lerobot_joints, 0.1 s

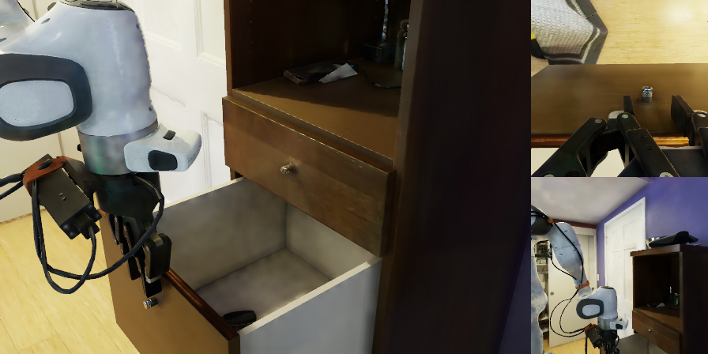R joints -13 -8 -1 -170 -1 164 -15, 326 -82 69, 5 -1 -100, -5 100 -1, 39. Camera 124 -642 513, 51 73 -46, 82 -57 0
{"j1.pos": -13.2, "j2.pos": -7.6, "j3.pos": -1.0, "j4.pos": -169.6, "j5.pos": -1.0, "j6.pos": 164.4, "j7.pos": -14.7, "grip.pos": 45}

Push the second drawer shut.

{"j1.pos": -11.8, "j2.pos": 0.0, "j3.pos": 0.2, "j4.pos": -163.1, "j5.pos": 0.4, "j6.pos": 170.0, "j7.pos": -14.3, "grip.pos": 45}
